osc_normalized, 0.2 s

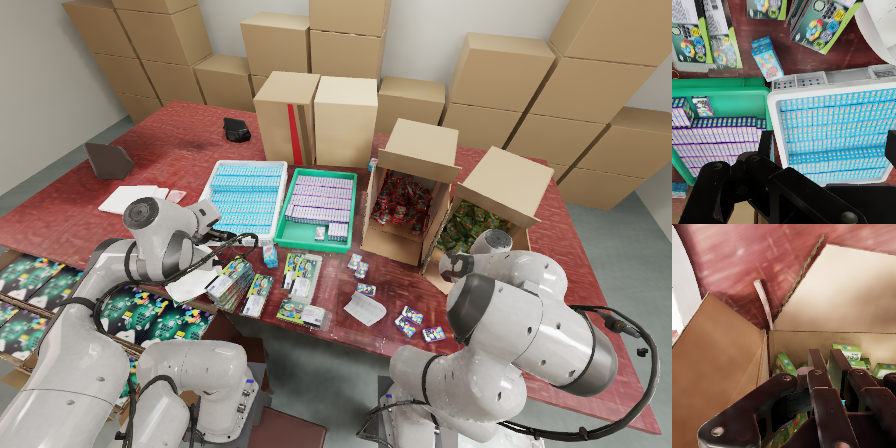R 443 -550 178, 25 -22 -94, 58 82 -3, 12. L 353 360 394, 47 2 -88, 2 100 3, 88. Camera -114 -45 1078, 64 4 -77, 9 -100 2

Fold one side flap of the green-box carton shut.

[-0.231, 0.006, 0.167, 0.015, -0.078, 0.080, 1.00, 0.000, 0.000, 0.000, 0.000, 0.000, 0.000, -0.99]
